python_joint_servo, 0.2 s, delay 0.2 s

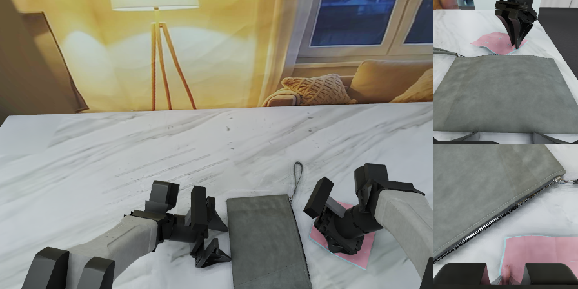R joints -11 124 96 -51 -23 -66, 436 -276 15, 24 35 -91, 84 -54 1, 8. L joints -13 132 89 -13 63 53, 455 -19 10, 5 -93 -37, -100 -5 0, 74. Camera 102 -7 696, 71 0 -70, -2 -100 -2
right.servo_j([-0.189, 2.165, 1.669, -0.892, -0.400, -1.147])
right.gripper.move(0.008)
left.servo_j([-0.223, 2.306, 1.558, -0.227, 1.107, 0.925])
left.gripper.move(0.074)

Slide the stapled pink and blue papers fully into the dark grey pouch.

right.servo_j([-0.182, 2.121, 1.654, -0.914, -0.379, -1.120])
right.gripper.move(0.000)
left.servo_j([-0.230, 2.322, 1.533, -0.208, 1.095, 0.925])
